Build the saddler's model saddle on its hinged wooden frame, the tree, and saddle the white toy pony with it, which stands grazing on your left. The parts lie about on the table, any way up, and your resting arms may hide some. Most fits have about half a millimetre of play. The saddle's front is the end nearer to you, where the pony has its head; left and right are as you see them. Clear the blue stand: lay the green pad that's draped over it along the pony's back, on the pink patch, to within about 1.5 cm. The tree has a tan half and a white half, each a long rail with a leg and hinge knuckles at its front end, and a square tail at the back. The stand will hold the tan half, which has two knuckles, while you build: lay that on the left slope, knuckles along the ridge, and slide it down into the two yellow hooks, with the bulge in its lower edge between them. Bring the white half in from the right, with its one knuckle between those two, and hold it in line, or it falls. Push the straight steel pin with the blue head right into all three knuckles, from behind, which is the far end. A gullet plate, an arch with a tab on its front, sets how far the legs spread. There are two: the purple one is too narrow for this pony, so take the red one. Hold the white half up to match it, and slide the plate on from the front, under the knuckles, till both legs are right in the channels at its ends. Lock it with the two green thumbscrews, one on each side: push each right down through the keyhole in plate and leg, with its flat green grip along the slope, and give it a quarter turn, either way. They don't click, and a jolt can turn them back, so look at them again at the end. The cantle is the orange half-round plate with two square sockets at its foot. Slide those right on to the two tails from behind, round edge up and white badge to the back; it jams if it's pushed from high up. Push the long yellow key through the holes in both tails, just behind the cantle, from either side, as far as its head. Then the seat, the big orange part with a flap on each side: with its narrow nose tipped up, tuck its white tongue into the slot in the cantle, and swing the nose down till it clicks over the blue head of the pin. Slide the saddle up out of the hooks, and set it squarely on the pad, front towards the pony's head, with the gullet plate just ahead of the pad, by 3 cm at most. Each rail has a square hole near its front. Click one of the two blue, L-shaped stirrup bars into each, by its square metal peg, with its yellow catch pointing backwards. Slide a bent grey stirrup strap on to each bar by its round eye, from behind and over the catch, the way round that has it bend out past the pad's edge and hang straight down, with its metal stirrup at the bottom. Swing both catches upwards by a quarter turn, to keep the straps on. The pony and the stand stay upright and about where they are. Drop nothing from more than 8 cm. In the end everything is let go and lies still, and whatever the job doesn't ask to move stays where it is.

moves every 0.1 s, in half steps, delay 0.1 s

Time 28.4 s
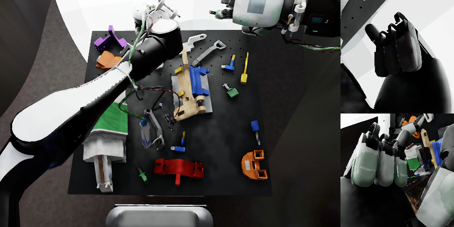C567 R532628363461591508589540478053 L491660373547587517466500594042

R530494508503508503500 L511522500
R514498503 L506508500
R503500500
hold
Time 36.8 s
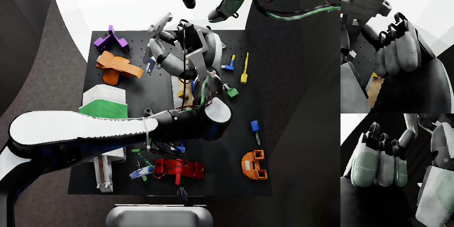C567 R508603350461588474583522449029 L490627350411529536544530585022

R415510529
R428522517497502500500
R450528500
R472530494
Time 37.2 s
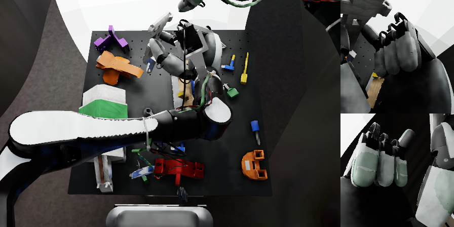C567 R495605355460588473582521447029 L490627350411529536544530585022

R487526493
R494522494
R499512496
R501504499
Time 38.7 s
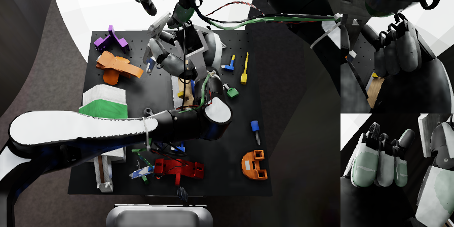C567 R490614353461588473582520446029 L490627350411529536544530585022

R494516494
R496512496
R496512496
R496512496
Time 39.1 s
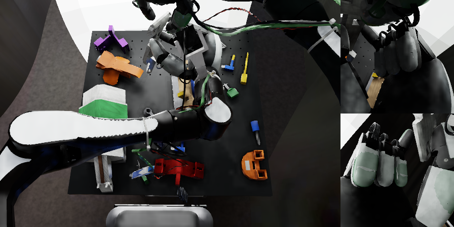C567 R489616352461588473582520446029 L490627350411529536544530585022

R497508497500498500474
R499504499499498499474
R500502500499500499486
hold
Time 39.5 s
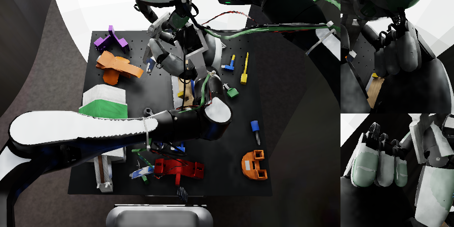C567 R489617352461588473582520447009 L490627350411529536544530585022

hold
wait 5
L500500500500500500522
L500500500500500500522
L500500500500500500513
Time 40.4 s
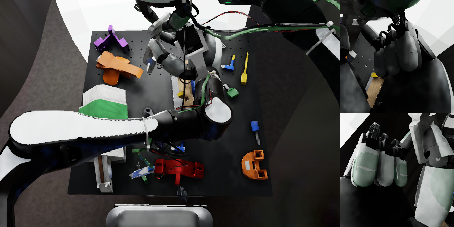C567 R489618352462588473582519447009 L490627350411529536544529585025

L500500500499500499509
L500500500499500499507
L500500500500500500506
L500500500500500500505
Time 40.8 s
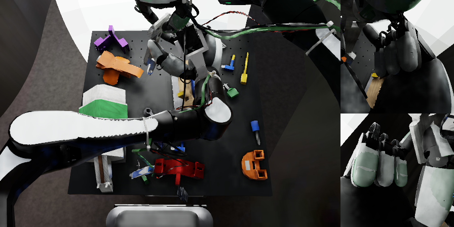C567 R489618351462588472583519447009 L490627350411529536544529585032

hold
L510498496
L520494492
L526490492
L528492492
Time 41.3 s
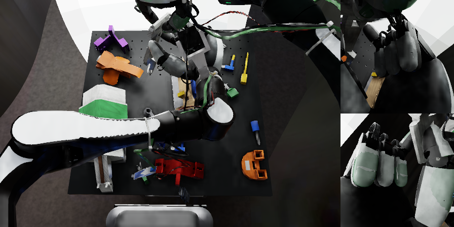C567 R489618351462588472582519447009 L491626349411529535543529585033

L524494493
L519494493
L511496495
L507498499
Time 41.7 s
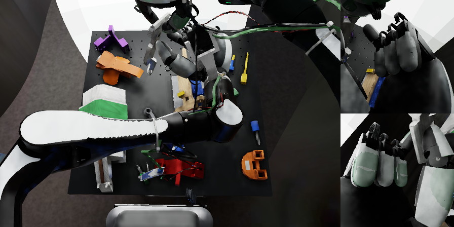C567 R489618351462588472582519447009 L495625348411529536544529585033

hold
hold
hold
hold
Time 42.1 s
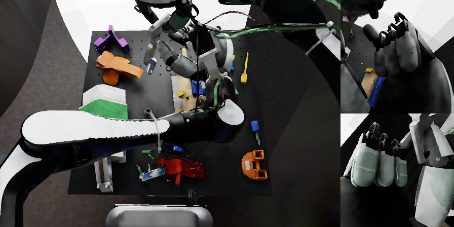C567 R489618351462588472582519447009 L496625348411529536544529585033

R497486500 L507500485
R496474501 L515502472
R494468503 L525506462502504493500
R494464503 L538510456505510485500
R494478500 L544516474506522469500
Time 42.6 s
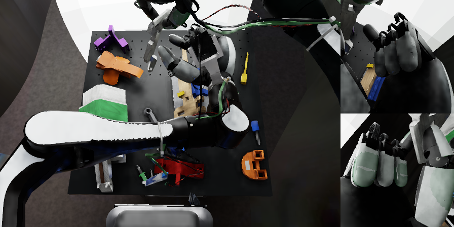C567 R489615352462588472582518446009 L497625344412532535544526586033

R496488498 L545526492507528455500
R497496500 L545526501504532452500
L542526501501532455500
L547524494498534458500
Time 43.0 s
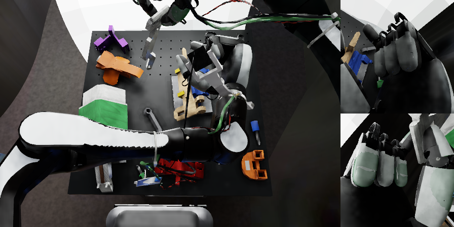C567 R489613352462588472582519446009 L508629342435555552565504576033

L551526487495536457500
L557526476490538460496
L559524469487538463500
L564522460482540464500
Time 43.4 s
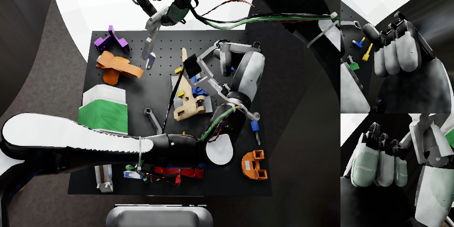C567 R489613352462588472582519447009 L521633339470573562579483558033

L566522456479542467500
L574522459478542471500
L580520465475542477500
L587526469469544482500
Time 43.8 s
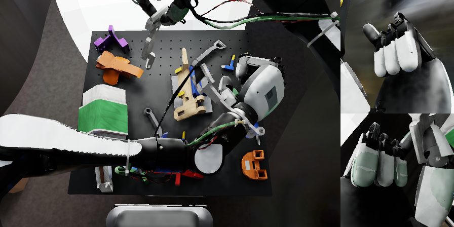C567 R489613352462588472582519447009 L537637330508585553587469537033

L590534469465546489500
L573538475462540501500
L559546474459536509500
L535550472457528516500
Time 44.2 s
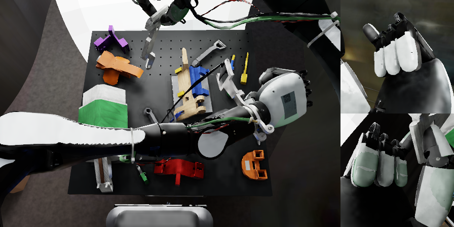C567 R489613352462588472583519447009 L553645322527594522593469519033

L513554476457522525500
L496548479460514525500
L485542484463508525500
L478542491474502525500
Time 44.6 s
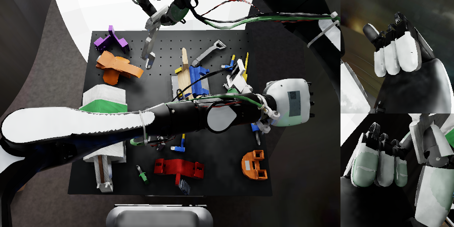C567 R489613352462588472583519447009 L555655316514598488598487512033

L479542492481500521500
L490538493490500510500
L499536493
L500526494
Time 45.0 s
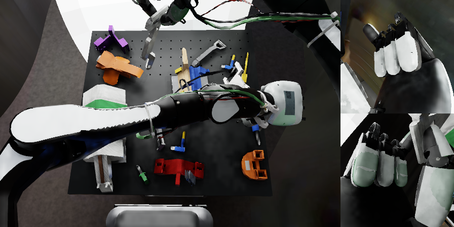C567 R489613352462588472582519447009 L552661316504597478599499512033

L499514496
L500504497
hold
hold
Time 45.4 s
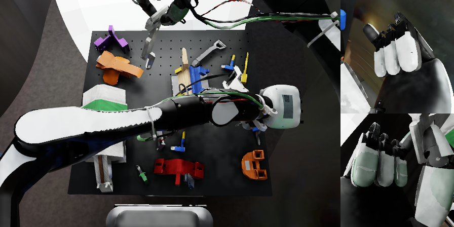C567 R489613352462588472582519447009 L552664315503597477599500512033

hold
L497510500
L496518498501498501500
L493526498
L493528496
L496530493
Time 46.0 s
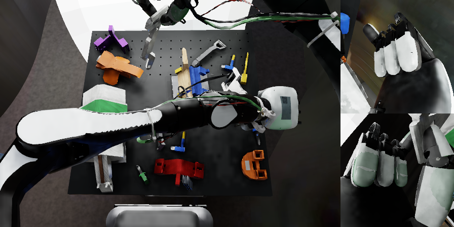C567 R489613352462588472583519447009 L551666315503598478599500513033

L497530494
L499526496499498501494
L499518496499498501494
L500510497500500500490
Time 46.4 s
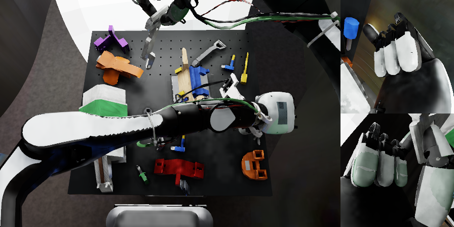C567 R489613352462588472583519447009 L551671314503597478599500514031

L500508497500500500492
L499506499500500500476
L499504499500500500479
L499504499499498501491
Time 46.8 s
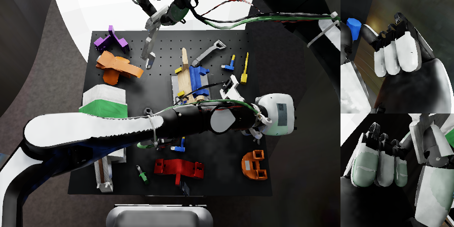C567 R489613352462588472583519447009 L551672314503598478599500513015

L497504500499500501491
L500502500500502500491
L497496500
L497490500
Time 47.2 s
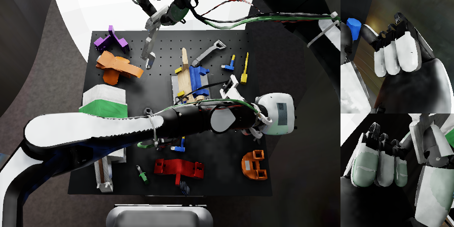C567 R489613352462588472583519447009 L551671314504597478599500514015

L499480501
L497472503
L498460504
L500454503
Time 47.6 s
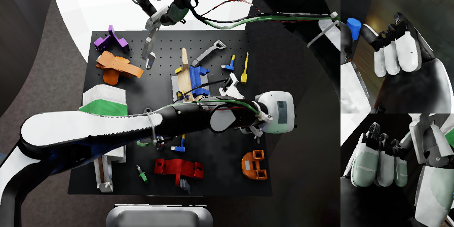C567 R489613352462588472583519447009 L551669314502597477599501515015

L498470504
L498486504
L499496501
hold
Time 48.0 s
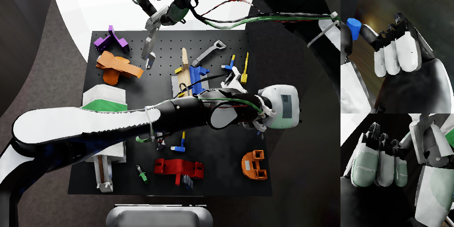C567 R489613352462588472583519447009 L551664315504597478599500515015

hold
R511504495491506505496
R523508492484510512496
R540508490476516521496
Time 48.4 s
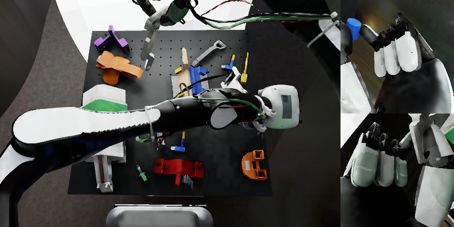C567 R489612351459586470581519445009 L551664315503597478599500514015

R560508493468524525496
R575504492463530528496
R584498492460532533496
R589492492460532536496
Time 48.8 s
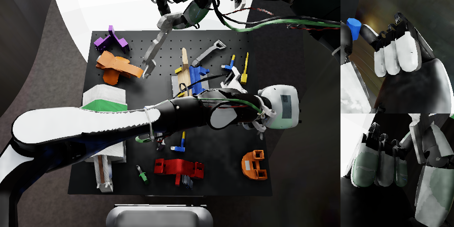C567 R497612348439569460568518429009 L551664315503597478599500515015

R593488493461534537496
R596484494462534536496
R596478494462534539496
R601472495464534540496
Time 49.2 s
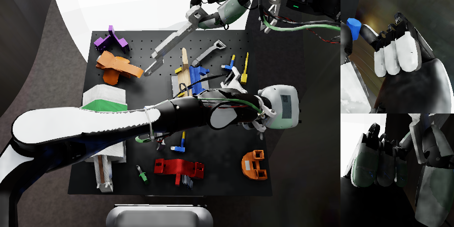C567 R510607346417538459548512413009 L551664315503597478599500514015

R603470495464534540496
R606466495467534540496
R609462495468536542496
R610458494471534545496 L498484510501498501491
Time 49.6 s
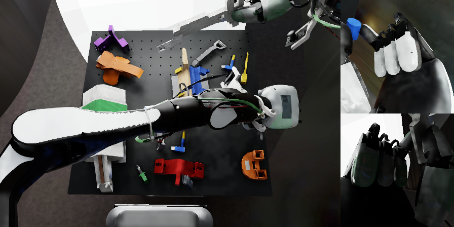C567 R526600345404502473527500404009 L551664315503597478599500514015

R611458491471532545496 L497468517500496503491
R601462489468530547496 L493448545497496508491
R589466486469528546496 L490438571497494514491
R563480484467522546496 L459434587494494514491
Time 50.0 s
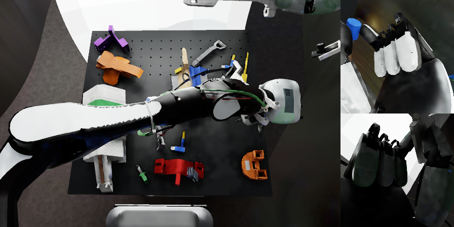C567 R543590344406466496510485402009 L549659317498597474599506515015

R541492485464518546496 L429436590490494510491
R516512488457514544496 L402440580487498504491
R497526489454510541496 L387442575489500500491
R490544493453510537496 L377448563489502491491
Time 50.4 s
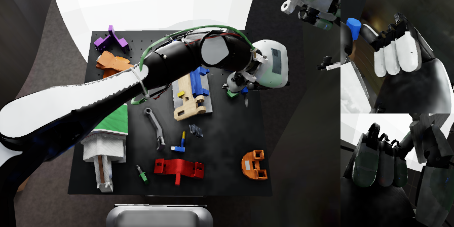C567 R550587343423439519507463407009 L538647331493595468599512513015

R487554495451510536496 L372454554492502486491
R489570494448512536496 L380478537495502486491
R492578494447514534496 L392498526497500489491
R496588490446516530496 L429518513497498494491
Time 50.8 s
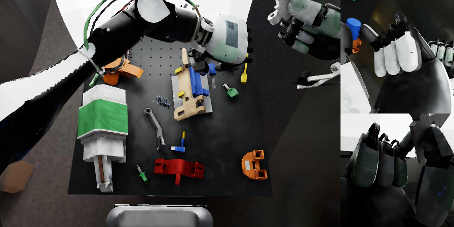C567 R548596343445430546514438423009 L519639339500594465600502507015

R497594486446516527496 L463534505
R496600482444516529496 L490532496
R492604477446516527496 L502526493
R484606471447516529496 L502514496
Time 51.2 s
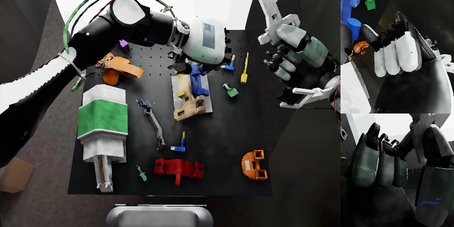C567 R548613341467443575522418447009 L511644340502593464600501508015

R477606464446516530496 L501506499
R461606457446512533496
R451604452448510536496
R440598446450508537496
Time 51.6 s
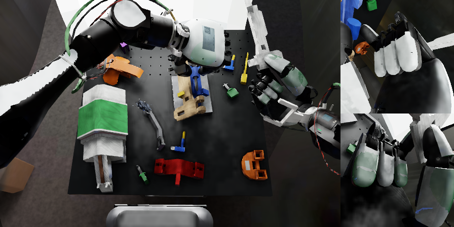C567 R545631336488468594537411474009 L511645340502593464600502508015

R432596441450506537496
R433586439455504532496
R439578439460504527496
R450558451468504519496
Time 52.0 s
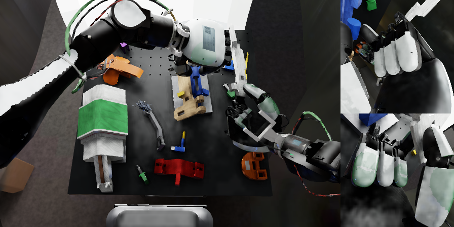C567 R536648326500498600557418498009 L512645340502593464600501508015

R458540462479502512496
R468518478490500507496
R475502491
R483498497
